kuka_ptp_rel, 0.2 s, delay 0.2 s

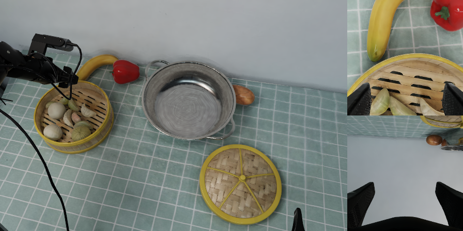R joints 0 2 -2 3 16 -5, 187 -295 185, 98 3 -22, -3 100 -4, 99. L joints 18 107 -80 -30 46 42, 454 372 143, 50 -17 -85, -15 -98 10, 58. Camera 23 -18 793, 49 9 -87, 19 -98 0

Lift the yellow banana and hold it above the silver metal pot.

L: PTP_REL {A1 1.14, A2 6.72, A3 -8.35, A4 -2.11, A5 1.88, A6 1.67}
L: GRIP(55.7)
